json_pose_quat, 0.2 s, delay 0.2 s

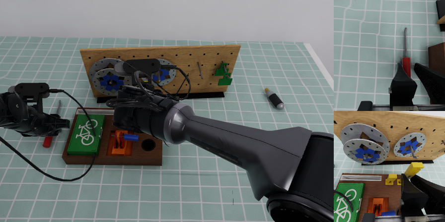R 426 63 112, 73 -4 -68, 2 -100 8, 17. L 395 331 21, 45 2 -89, 4 -100 0, 36. Camera 34 32 551, 63 -2 -78, 0 -100 3
{"right": {"position": [0.426, 0.063, 0.112], "rotation": [0.035, 0.916, 0.024, 0.399], "gripper": 0.017}, "left": {"position": [0.395, 0.331, 0.021], "rotation": [0.006, -0.972, -0.021, -0.233], "gripper": 0.036}}

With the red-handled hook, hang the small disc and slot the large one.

{"right": {"gripper": 0.000}, "left": {"position": [0.391, 0.332, 0.017], "rotation": [0.006, -0.973, -0.024, -0.228], "gripper": 0.030}}
